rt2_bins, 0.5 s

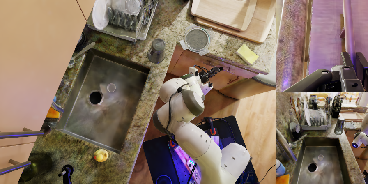R 474 -294 74, 15 -98 -12, -15 9 -98, 11. Camera 274 299 1387, 16 -4 -99, -28 -96 0

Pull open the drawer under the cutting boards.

0 91 156 128 128 128 128 255
